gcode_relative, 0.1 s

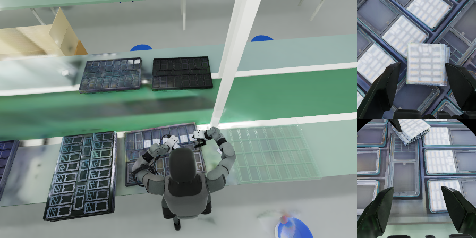R 314 -83 39, -6 71 -71, 100 8 -1, 65. L 290 62 30, 41 -40 -82, -71 -70 -1, 59. Camera -150 19 1161, 50 0 -87, -5 -100 -3

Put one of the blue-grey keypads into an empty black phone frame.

T1 G91 G1 X0.0 Y0.0 Z0.0 A0.0 B0.0 C0.0 S66.0
T2 G91 G1 X0.0 Y0.0 Z0.0 A0.0 B0.0 C0.0 S60.0
